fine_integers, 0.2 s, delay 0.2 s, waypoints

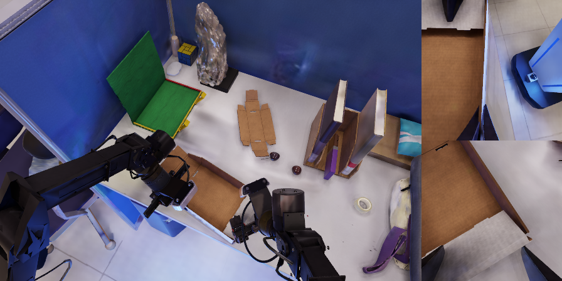R 392 -129 36, 41 42 -81, 63 -78 -8, 88. L 364 47 29, -24 -64 -73, -93 36 0, 2. Camera 166 -77 747, 50 13 -86, 24 -97 0
39155,-12887,3601,-26045,-8792,-7968,8780,36421,4657,2925,13986,-20300,5557,246

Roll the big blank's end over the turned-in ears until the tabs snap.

38983,-14636,3888,-28716,-2541,-9991,8779,36648,4942,2542,14197,-20446,5459,0
